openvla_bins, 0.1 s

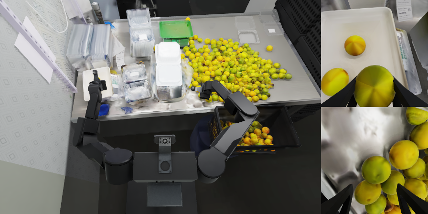R 318 -97 1298, 3 20 98, 17 -97 19, 62. L -419 -162 1232, -11 -29 95, 99 -14 8, 43. Camera 1403, 1 -46 -89

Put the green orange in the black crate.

129 130 138 128 128 128 159 125 129 137 128 124 123 97
